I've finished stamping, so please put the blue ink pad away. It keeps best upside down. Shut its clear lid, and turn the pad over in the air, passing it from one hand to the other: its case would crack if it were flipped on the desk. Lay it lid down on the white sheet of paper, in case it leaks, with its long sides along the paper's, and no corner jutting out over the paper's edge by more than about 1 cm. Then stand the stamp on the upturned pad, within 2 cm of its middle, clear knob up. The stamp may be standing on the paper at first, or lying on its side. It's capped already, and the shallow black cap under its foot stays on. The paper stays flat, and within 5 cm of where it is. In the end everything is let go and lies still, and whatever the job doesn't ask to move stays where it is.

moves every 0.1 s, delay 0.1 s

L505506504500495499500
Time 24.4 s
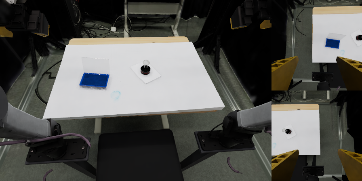C554 R595563365496586551600502504094 L416568359497590543600501506094

L509512507499489499500
L516519511499482498500
L518522513499477498500
L519524515499472497500
L518525516499470497500
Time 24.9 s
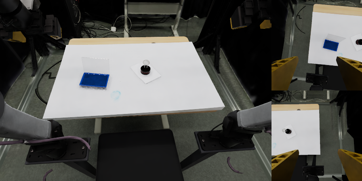C554 R595563365496586551600502504094 L423575362493591541598499518094

L518527517499468497500
L518528517499468498500
L519527518499468498500
L519527519500468498500
L519526519501468499500
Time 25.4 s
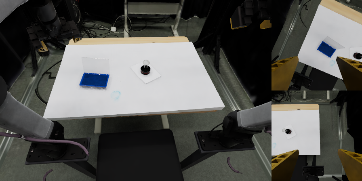C554 R595563365496586551600502504094 L433587369484593532587498549094

L519524519502468499500
L519521520502469499500
L519518521503469498500
L518516520504470498500
L518516518504470499500
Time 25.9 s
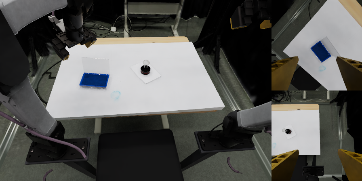C554 R595563365496586551600502504094 L443599375476595520565501576094

L516516516503471499500
L514516514503472499500
L509510511503479499500
L508507509503481499500
L507506508503483499500
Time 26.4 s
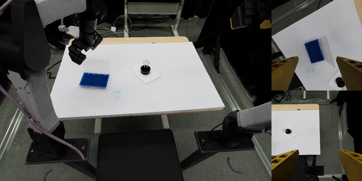C554 R595563365496586551600502504094 L448608379472595511538501593094

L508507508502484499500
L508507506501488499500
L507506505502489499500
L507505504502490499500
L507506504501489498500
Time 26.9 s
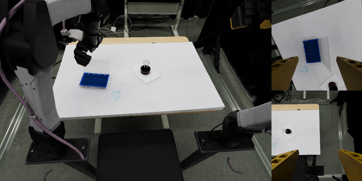C554 R595563365496586551600502504094 L449611380470595506521500598094

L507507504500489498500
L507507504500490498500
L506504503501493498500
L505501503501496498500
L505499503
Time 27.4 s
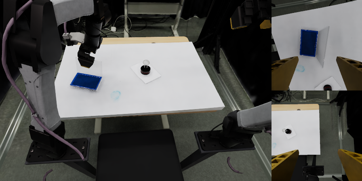C554 R595563365496586551600502504094 L450614380470595503510500600094

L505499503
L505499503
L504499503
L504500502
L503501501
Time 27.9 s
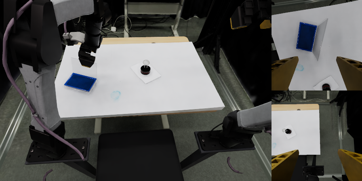C554 R595563365496586551600502504094 L451613381471596503508499600094

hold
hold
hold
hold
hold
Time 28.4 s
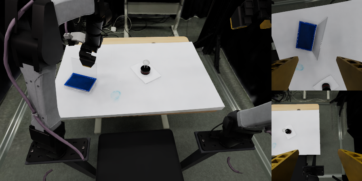C554 R595563365496586551600502504094 L451614381472596503508499600094

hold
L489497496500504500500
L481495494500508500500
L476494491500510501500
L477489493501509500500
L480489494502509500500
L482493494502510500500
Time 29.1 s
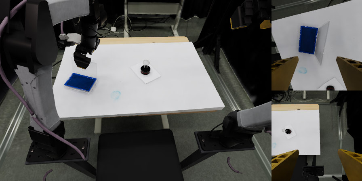C554 R595563365496586551600502504094 L447614379472596503515502599094

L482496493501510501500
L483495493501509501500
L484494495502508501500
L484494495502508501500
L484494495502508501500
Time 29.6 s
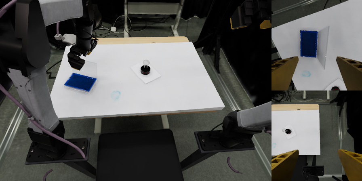C554 R595563365496586551600502504094 L443615378473596505524502597094

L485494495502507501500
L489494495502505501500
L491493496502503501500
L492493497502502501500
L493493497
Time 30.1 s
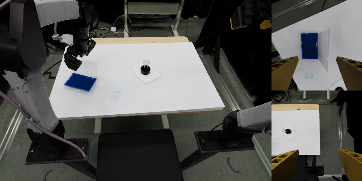C554 R595563365496586551600502504094 L440615377473596506530502596094

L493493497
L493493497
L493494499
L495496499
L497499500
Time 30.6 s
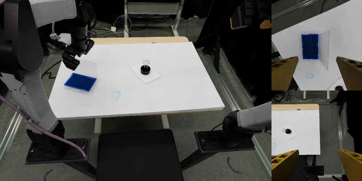C554 R595563365496586551600502504094 L439614377474596508530500595094

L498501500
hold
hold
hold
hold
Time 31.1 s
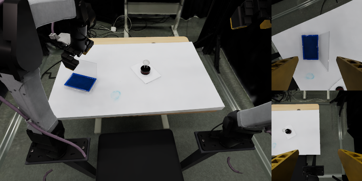C554 R595563365496586551600502504094 L439614377473596509531500595094

hold
L499512501
L498524503
L497527499
L498526495
L498520492497499500500
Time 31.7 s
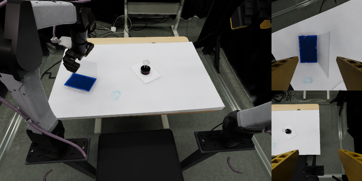C554 R595563365496586551600502504094 L438619378473596511530498595094

L498515490
L497508490
L498502491
L498497491
L498495491
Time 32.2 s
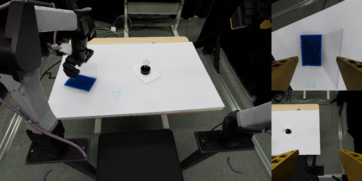C554 R595563365496586551600502504094 L437624374472596508530501595094

L497495489
L497496488
L496497485
L495498482
L494499476
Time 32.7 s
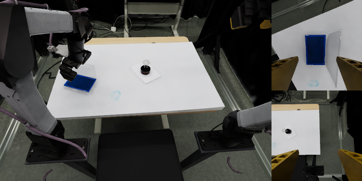C554 R595563365496586551600502504094 L435622369472596509529500596094

L493501472
L492506469
L491511469
L492519470
L493524472
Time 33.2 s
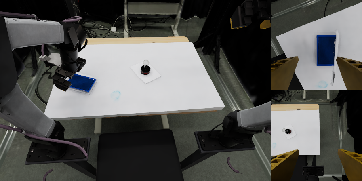C554 R595563365496586551600502504094 L431624357473596510529499596094

L495529478
L496530483
L498529489
L499528491497501500500
L500522494497501500500
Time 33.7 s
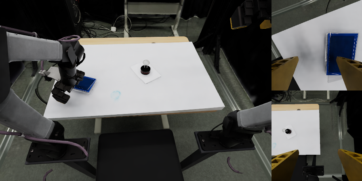C554 R595563365496586551600502504094 L429635351473595512529497596094

L500518494495501500500
L500505495496501500500
L500497496496500500500
L509484506500500499500
L517471519505500497500
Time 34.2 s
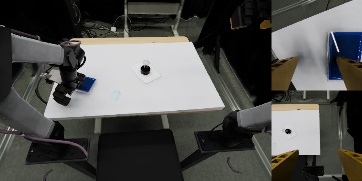C554 R595563365496586551600502504094 L429638349472596510530498595094

L524470533510500496500
L526476535511500496500
L523486526507499496500
L519492520504498497500
L515497514502498498500
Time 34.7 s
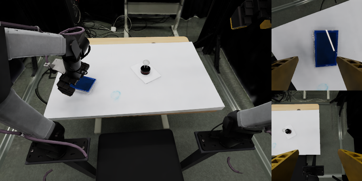C554 R595563365496586551600502504094 L435629358475595520531488594094

L513503511501498498500
L511507509502498498500
L511508511502499498500
L510509508502499498500
L509512505
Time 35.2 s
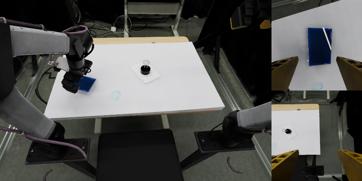C554 R595563365496586551600502504094 L438629362476594524530483594094

L508513503
L507515500498500499500
L506513498
L506510497
L505509497
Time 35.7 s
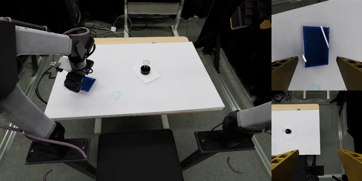C554 R595563365496586551600502504094 L439631365477594527530480593094

L505508497
L505509497
L505509497
L505507498
L503504499
L502502499
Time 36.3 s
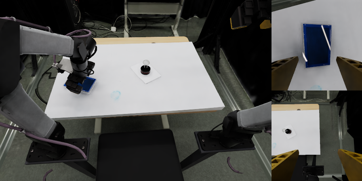C554 R595563365496586551600502504094 L440633364477594525530482594094

L502500500
hold
hold
hold
hold
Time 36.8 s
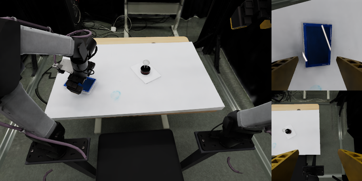C554 R595563365496586551600502504094 L440633364477594525530482594094

hold
hold
L500506498
L500512496
L500519495
L499521494
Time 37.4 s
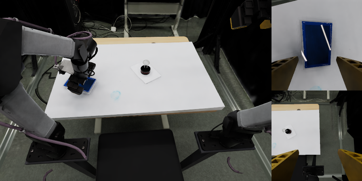C554 R595563365496586551600502504094 L441635364478594526530481594094

L500515502
L502508508
L503503512
L505498517
L505495517
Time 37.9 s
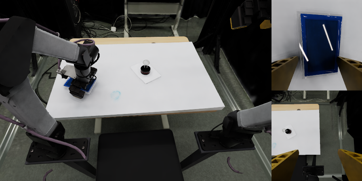C554 R595563365496586551600502504094 L441641364477595522530485594094

L504498514497499501500
L503500511492499502500
L501502508490500503500
L500502504490500503500
L500499504494500502500
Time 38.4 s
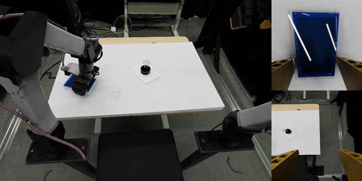C554 R595563365496586551600502504094 L442643366474596512530496595094

L501497506
L501496506
L500496505
L500497505
L500497505
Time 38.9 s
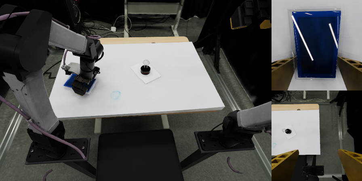C554 R595563365496586551600502504094 L442643366473596508530500595094

L500497504
L500498502
L500499502
hold
hold
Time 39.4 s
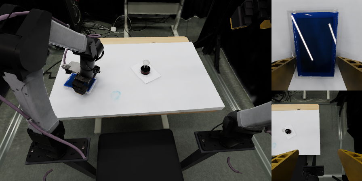C554 R595563365496586551600502504094 L442642367473596509530500595094

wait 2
L499500500501500500480
L499500500500500500480
L499500499500500501489
L499500499500500501489
L499500500500500500489
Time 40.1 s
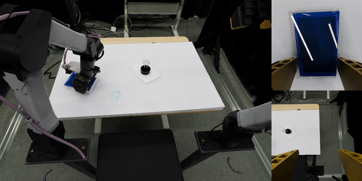C554 R595563365496586551600502504094 L442642367473596509530500595086

R491504503499500504500 L500493502503500500490
R483507507499499509500 L501487504505500499490
R472513511498499515500 L502481507509502496490
R462517515498499520500 L503475509512504492490
R456520516496499522500 L506473508514508488490
R455519515496499523500 L508477504513512486490
R467513510496500518500 L506487499508510489490
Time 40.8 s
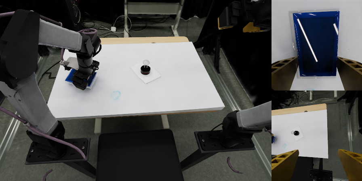C554 R585568371481584550598519505094 L444636371481596522532485593086

R467513509496500518500 L509488498507512489490
R463513512497500519500 L513487499509513487490
R467512508496499516500 L511487499508511489490
R466515507495499517500 L515485499509512488490
R463515511496499519500 L518485500510513486490
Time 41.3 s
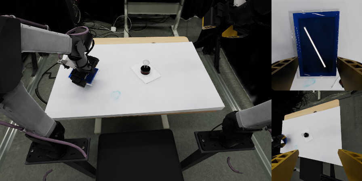C554 R574574376465580549593537506094 L447632372498594534540469587086

R468513508495499516500 L515487499508511488490
R466515507494499517500 L518485499509512487490
R462515510495499519500 L522484500511513486490
R468513506495499516500 L519486498509512488490
R466516505492498517500 L522484498509512487490
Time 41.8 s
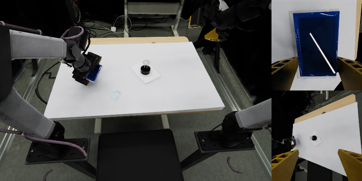C554 R562579382450571549584554507094 L454628374516588544543453577086

R463515509494498518500 L526482499511513486490
R469513506494498515500 L522484498509511488490
R467516503492498517500 L525483497510513487490
R464515507494498519500 L530481497511514485490
R470512503493498515500 L525484495509512488490
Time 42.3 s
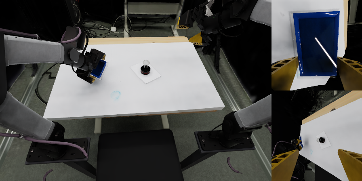C554 R551584388436561548572569508094 L461624376534579552543438566086

R469517501490498516500 L528482494509514487490
R466515505493498518500 L534480495512515485490
R461517506492497521500 L541476496514517483490
R460522503488496521500 L543477492513518482490
R462521502487496521500 L543478491512518481490
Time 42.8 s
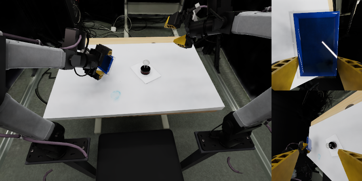C554 R538588394424544547555583510094 L472617379553562558539422548086

R463519501488496521500 L542481490510518481490
R466518499488496521500 L542486489508518482490
R467518498487496521500 L541489488507519483490
R470518497485496521500 L540488487507519483490
R473518497485496520500 L538489487506518484490
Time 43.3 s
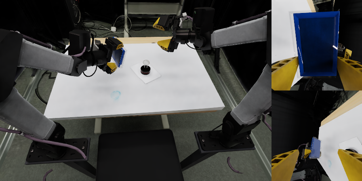C554 R525592398412521543528595512094 L488607382575534556526406522086

R482516495486496513500 L527495486502514489490
R485514494486497511500 L524496486502513490490
R486508495490497512500 L522491489504512489490
R485508496492497512500 L522491489505513490490
R489513495490497508500 L517496489501511493490
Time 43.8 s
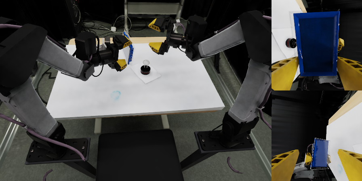C554 R518593399408504540508599508094 L498603381586515548512401509086

R490513495490497505500 L515494491502510494490
R490508495494498503500 L514489493504509494490
R490506496496498503500 L514487494505509494490
R490506497497499502500 L513487495505508494490
R491506498497499502500 L513487495505508494490
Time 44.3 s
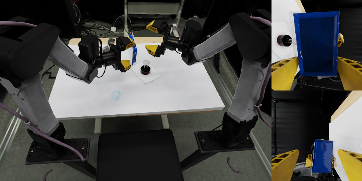C554 R515595398407500538501600502094 L503603380590508542506400506086

R491505498497499502500 L513488496505508494490
R492505499 L512489495505508495490
R494504501 L509490495503506497490
R495503501 L507492494502505498490
R496502502 L505491495503505498490
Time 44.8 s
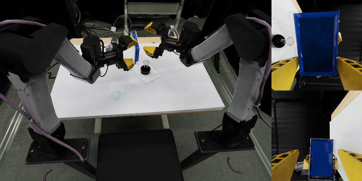C554 R514596397407499536499600500094 L506601380592502539501400503086

R496502502 L505491495503504498490
R497502502 L505491495503504499490
R497502502 L504492496503504499490
R497501502 L504492496503504499490
R498499502 L502494497503503499490
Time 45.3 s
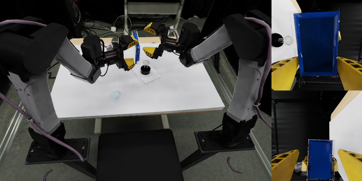C554 R513597397407500537499600498094 L506600380593501536500400502086

R499498502 L501496498
R499497501 L501498499
R499497501
R499497501
R500497501
R500497501
R500498501
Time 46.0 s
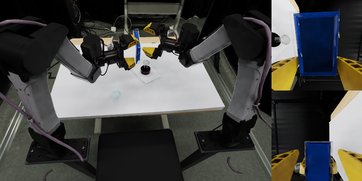C554 R513597397407499537499600499094 L507599379594499534499400500086

hold
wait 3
R498502499499500500500
R497503498497499500500
R491503495
R487503492498498500500
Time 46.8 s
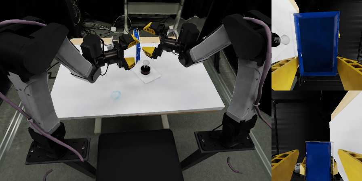C554 R512597397407499537499600499094 L507599379594499534499400500086

R485503491
R491503495
R493502497
R494502498
R493502496499500499500
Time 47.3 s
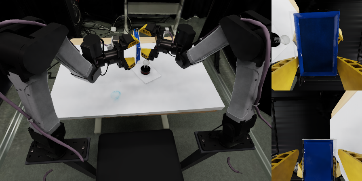C554 R508597395406499535498600497094 L507599379594499534499400500086

R492502495
R493501496
R494501497
R496501498
hold
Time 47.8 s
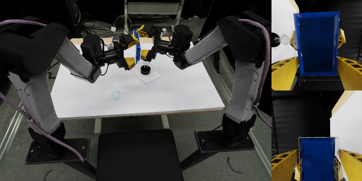C554 R505598393406500534499600497094 L507599379594499534499400500086

hold
hold
hold
hold
hold
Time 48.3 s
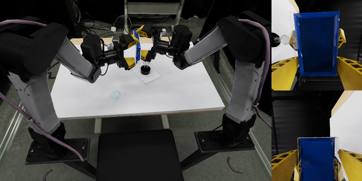C554 R504598393406500534499600496094 L507599379594499534499400500086

hold
hold
R500498500501499500480
R500498499501499500480
R500498499501499501489
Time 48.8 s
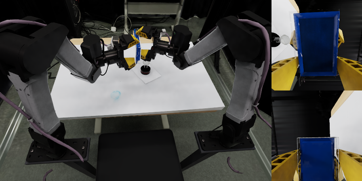C554 R504598393406501535499600496086 L507599379594499534499400500086

R500498499501499500489
R500499499501499500489
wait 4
L500500500500499500514
L500500500500499500509
L500500500500500500507
hold
